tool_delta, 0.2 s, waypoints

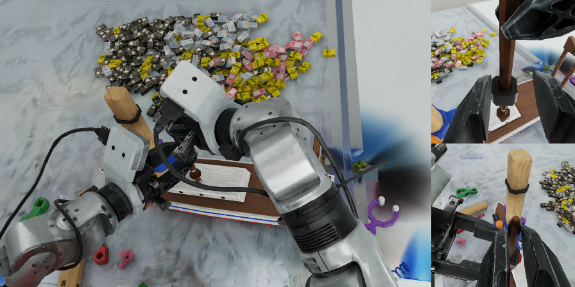R -151 445 345, -78 43 46, 52 1 86, 10. L -156 495 338, 63 29 72, 76 -2 -65, 33. Camera 717, -17 81 56, 98 21 0

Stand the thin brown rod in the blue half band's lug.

R500500500500500500490 L501498506501501501501
